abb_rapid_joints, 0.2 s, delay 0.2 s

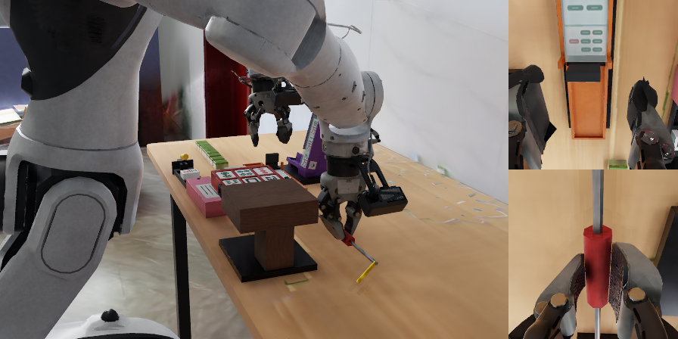R joints -17 -30 -6 -99 137 39 -59, 361 -301 48, 1 -5 -100, -100 0 -2, 18. L joints -38 -92 66 -100 -12 -15 -6, 359 40 132, 1 -27 -96, -100 1 -1, 59. Camera -75 -1043 442, 33 89 -31, 94 -34 0
T_ROB_R: MoveAbsJ [-16.5,-30.2,-6.1,-98.6,137.1,39.2,-59.3], vmax, fine, tool0;
T_ROB_R: g_MoveTo 18.3;
T_ROB_L: MoveAbsJ [-37.5,-92.5,66.4,-100.1,-11.9,-14.9,-5.8], vmax, fine, tool0;
T_ROB_L: g_MoveTo 59.0;

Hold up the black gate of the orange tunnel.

T_ROB_R: g_MoveTo 4.7;
T_ROB_L: MoveAbsJ [-36.0,-93.7,66.7,-97.4,-12.4,-16.1,-7.2], vmax, fine, tool0;
T_ROB_L: g_MoveTo 60.0;
